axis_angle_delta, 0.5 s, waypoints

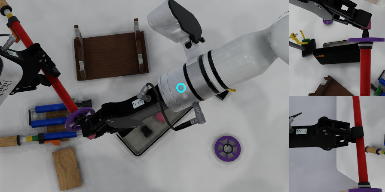R 293 78 233, -14 86 -50, -3 -51 -86, 14. L 401 141 201, 2 -49 -87, -50 75 -43, 15. Camera 152 22 924, 25 -4 -97, -16 -99 0

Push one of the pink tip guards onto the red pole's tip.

right position: 0.0 -0.2 0.2; rotation: 0.04 -0.45 -0.89 0.9; gripper: 0.0
left position: -0.3 -0.3 0.1; rotation: -0.66 0.56 -0.50 0.7; gripper: 0.0
